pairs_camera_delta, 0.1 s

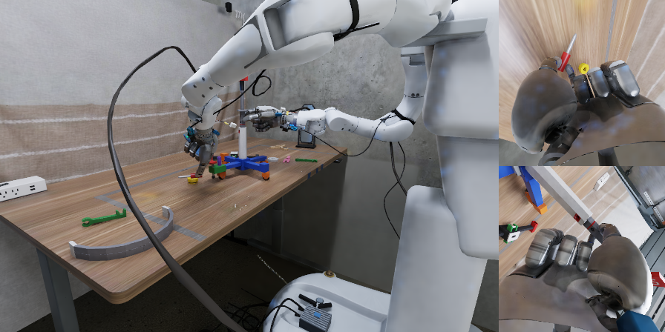R -27 -182 1058, -86 39 -33, 43 22 -87, 14, tips -46 -150 231, -44 -171 231, -20 -142 134, 1 -143 131, 21 -149 123. L -167 29 884, -50 85 16, -15 -26 95, 11, tips -61 155 216, -61 175 217, -32 149 122, -11 151 120, 9 157 112. Camera 329, 0 -96 -27

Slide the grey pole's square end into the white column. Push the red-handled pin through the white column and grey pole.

R: position x=+0 y=+7 z=+2 rotation rx=+0.1 ry=+0.1 rz=-0.1 grip=-14 index index_x=+0 index_y=+0 index_z=+0 | L: position x=+0 y=+0 z=+0 rotation rx=+0.1 ry=+0.0 rz=+0.0 grip=-11 thumb thumb_x=+0 thumb_y=+0 thumb_z=+0 index index_x=+0 index_y=+0 index_z=+0
